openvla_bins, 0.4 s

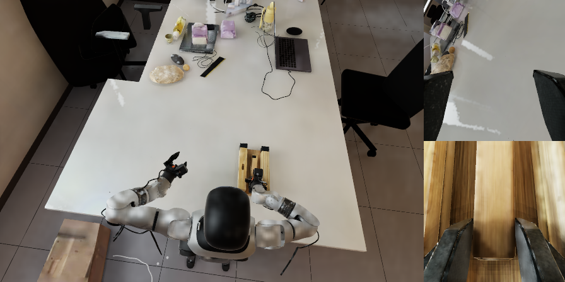R 190 167 1075, 6 -24 97, 99 12 -3, 26. L -127 74 1005, 41 -60 69, 47 78 41, 51. Camera 1057, 3 -52 -86

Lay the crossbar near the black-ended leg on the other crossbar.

128 130 130 128 128 128 0 128 128 128 128 128 128 171
